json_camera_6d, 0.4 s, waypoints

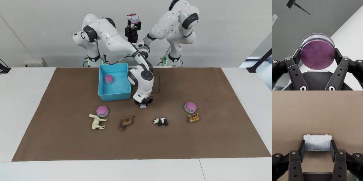R 53 112 1002, -2 59 81, -99 8 -8, 49. L -17 -473 845, 6 -57 -82, 65 -61 46, 79. Camera 891, 2 -58 -81
{"right": {"position": [0.053, 0.112, 1.002], "rotation": [0.107, 0.804, -0.585, -0.994, 0.077, -0.077], "gripper": 0.049}, "left": {"position": [-0.017, -0.473, 0.845], "rotation": [0.761, 0.558, -0.331, 0.646, -0.608, 0.462], "gripper": 0.079}}

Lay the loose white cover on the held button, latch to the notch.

{"right": {"position": [0.053, 0.080, 0.961], "rotation": [0.107, 0.809, -0.578, -0.994, 0.077, -0.076], "gripper": 0.030}, "left": {"position": [-0.017, -0.473, 0.845], "rotation": [0.761, 0.559, -0.330, 0.646, -0.608, 0.462], "gripper": 0.039}}
